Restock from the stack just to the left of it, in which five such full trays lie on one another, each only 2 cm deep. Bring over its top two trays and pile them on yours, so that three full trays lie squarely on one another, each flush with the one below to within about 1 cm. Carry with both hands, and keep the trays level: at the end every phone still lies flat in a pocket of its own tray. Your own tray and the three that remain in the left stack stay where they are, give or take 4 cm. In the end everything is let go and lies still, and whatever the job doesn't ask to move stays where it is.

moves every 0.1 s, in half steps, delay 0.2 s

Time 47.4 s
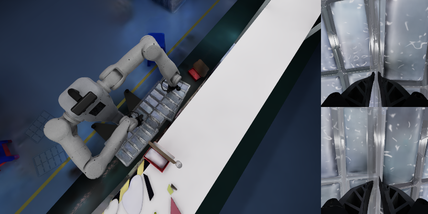C574 R458783292521595523558469575014e406699211 L527783367503600504440505420010e485649374

R481502478 L487498475500504500491
R480502476 L486496474
R480502476 L484498475
R480502476497502499490 L484498475
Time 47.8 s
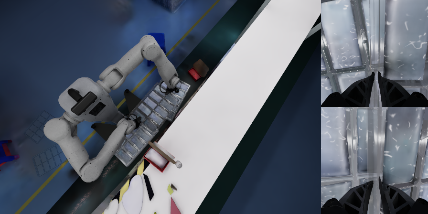C574 R455783288522595523558469575014e402698207 L524783362503600504439505421010e485648373

R480502475 L483498473
R480502475 L483498473
R480502475 L483498473
R481502478 L485498476
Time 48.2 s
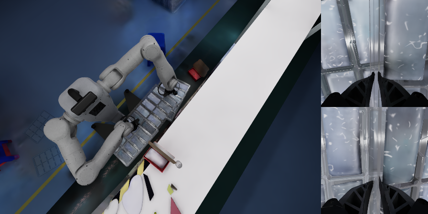C574 R451783283522595522559469575014e397697204 L520783358503600505439505421010e485647372

R481502478 L485498476
R480502476 L484498475
R480502475 L483498473
R479504477 L483498473
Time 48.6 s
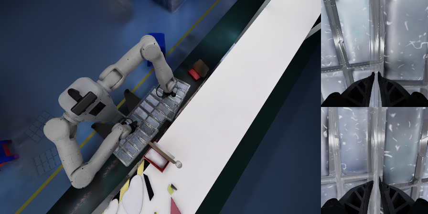C574 R447783279522595522559469575014e392695201 L517783353503600505439505421010e485646372

R479504477 L483500473
R478502476 L481500474
R478502476 L481500474
R480502479 L485498476498502501491
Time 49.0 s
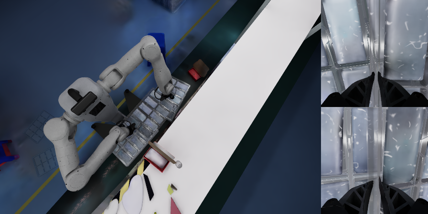C574 R444783274522595522559469575014e386693199 L513782348503600505439505421010e485646371

R480502479 L485498476
R479504477 L482500475
R476504477 L481500474
R476502477501502502490 L481500474
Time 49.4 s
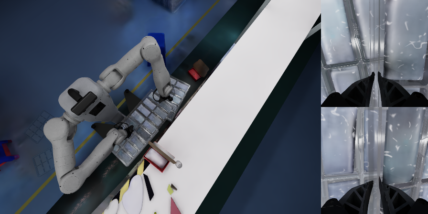C574 R440783270523595522559469575014e381692196 L510782344502600504438505421010e486646370

R479502477 L481500474499502498491
R479502477 L482500475
R478502476 L480500476
R480502476 L481500478
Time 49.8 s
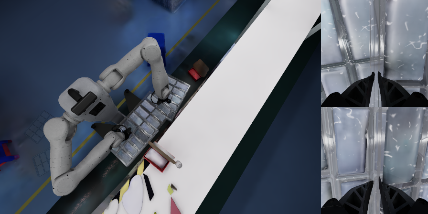C574 R436783266522595522560469574014e374690195 L506782339503600504438505422010e486646369

R480504476e478484496 L483500477
R479504477 L482500475500502500491
R478502476 L480500475
R478502476 L480500476
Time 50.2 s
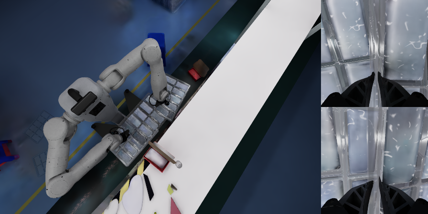C574 R432783261522595523560468574014e368687194 L503782334503600504438505422010e487646367

R478502476 L480500476
R478504476 L480500476
R478504476 L480500476
R479502477 L481500478500502500491
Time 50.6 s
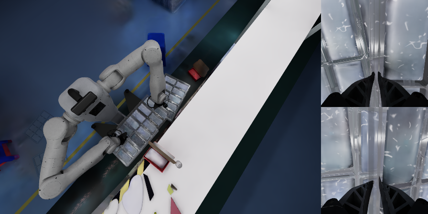C574 R428783257523595522559468574014e361685194 L499782329503600504438505422010e488647365

R479502477498502501490 L481500478
R479504477 L480502476
R480504476 L480502476
R480502475 L479500477
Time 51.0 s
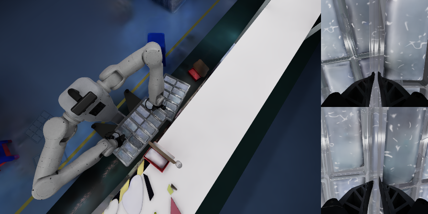C574 R425783253523595522560469574014e355684194 L496782325503600503437505422010e490648362

R478502476 L479500477
R478502476 L479500477501504502491
R478504476 L479502477
R480504476 L481502478
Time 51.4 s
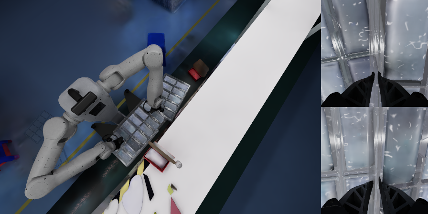C574 R421783248523595522560469574014e348682195 L492782320503600504437505422010e491648359

R480502476500502500490 L480502479
R480502475 L480500479
R480502475 L478500480
R480504475 L479500477
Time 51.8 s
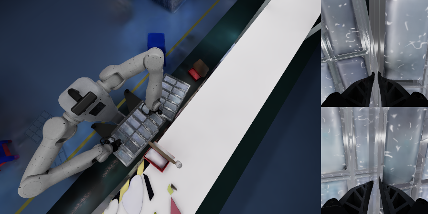C574 R417783244523595522560468574014e341681197 L489782315503600504436505423010e492649355

R480504475 L479502477
R480504475 L479502477
R480504475 L477502478
R480502476499502503490 L480500479
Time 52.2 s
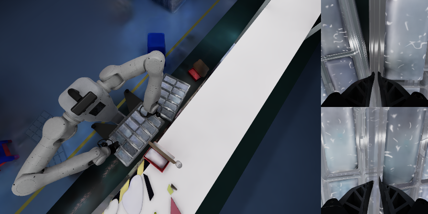C574 R413783239523595522560468573014e334681200 L485782311503600504436505423010e493650350

R480502476 L480500479
R480504475 L479502477
R479506473 L476502477
R479504473 L476502477
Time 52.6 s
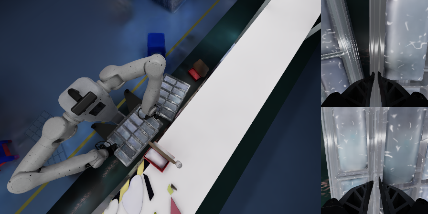C574 R410783235522595522561469573014e329680203 L482782306503600504436505423010e494651346

R479504473 L477502478
R480504475 L480502479500502500491
R483508477500504500490 L482506480
R486512478 L484510483e507522492
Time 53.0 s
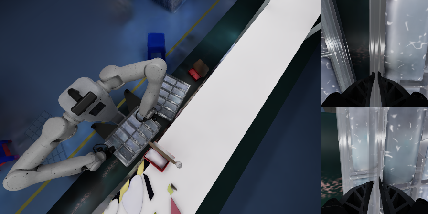C574 R406784231522595522561469573014e324680206 L478783301503600504436505423010e495652341

R486512483 L482510487e507524496
R484512483 L481510490
R488510486 L485508492
R490512490 L487510493
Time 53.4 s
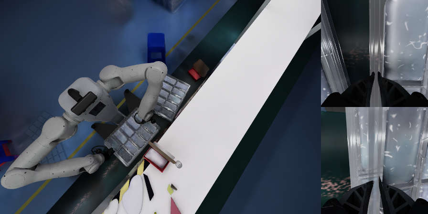C574 R403785227523595522561469572014e321680208 L476784298504600504436506424010e496655338

R491514491 L490512494
R491514491 L489512497
R491514491 L489510497
R492514493 L491510496
